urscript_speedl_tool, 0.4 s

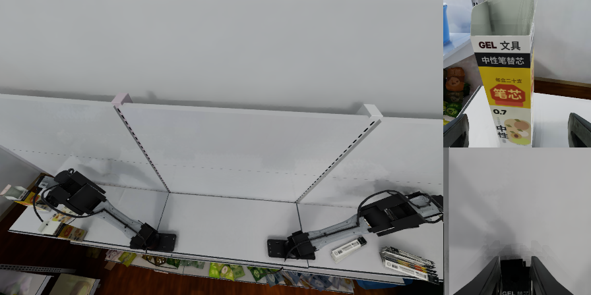R 820 852 223, 27 96 0, 1 0 -100, 24. L -827 743 310, -98 14 -15, -14 4 99, 75. Camera 882, 0 78 62, 100 0 0

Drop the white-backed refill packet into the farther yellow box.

speedl(in_tool([0.013, -0.002, -0.023, 0.00, 0.04, 0.00]), a=5) # right
rq_move(202) # right
speedl(in_tool([0.000, 0.000, 0.000, 0.00, 0.00, 0.00]), a=5) # left
rq_move(57) # left
